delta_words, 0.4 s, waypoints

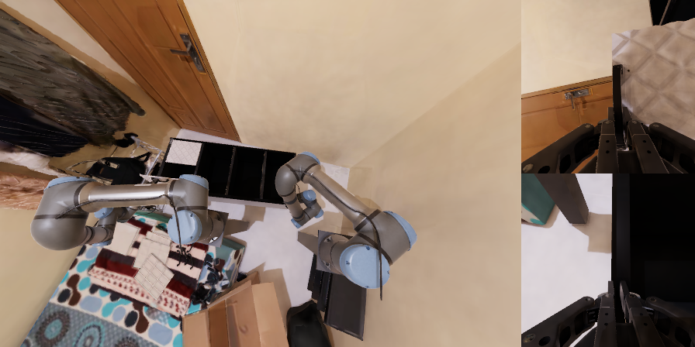R 83 1245 164, -51 86 -5, 7 10 99, 11. L -808 894 285, 58 0 81, -16 98 11, 13. Camera 1598, -9 94 33, 100 10 0

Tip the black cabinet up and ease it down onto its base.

R right 0 tipaway 0 L right 3 up 5 away 2 tipaway 0 close 13
